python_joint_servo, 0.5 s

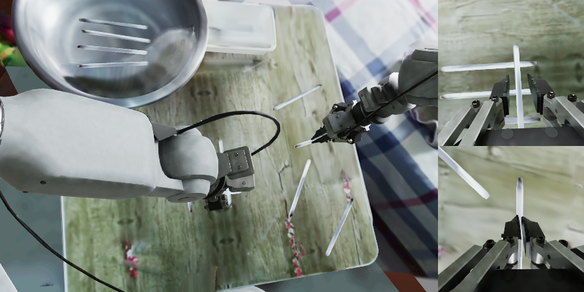R joints 27 45 -112 80 32 5 -38, 408 -264 11, -7 24 -97, 96 29 0, 7. L joints -12 -57 94 -109 -64 31 -4, 288 -23 37, 3 -39 -92, -100 -9 1, 23. Camera 151 197 848, 27 -26 -93, -7 -97 25
right.servo_j([0.475, 0.779, -1.951, 1.401, 0.551, 0.081, -0.660])
right.gripper.move(0.007)
left.servo_j([-0.217, -1.001, 1.635, -1.899, -1.115, 0.548, -0.073])
left.gripper.move(0.023)

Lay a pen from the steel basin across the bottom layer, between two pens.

right.servo_j([0.573, 0.751, -1.936, 1.537, 0.588, -0.038, -0.687])
right.gripper.move(0.000)
left.servo_j([-0.516, -0.936, 1.697, -1.890, -1.111, 0.536, 0.175])
left.gripper.move(0.024)
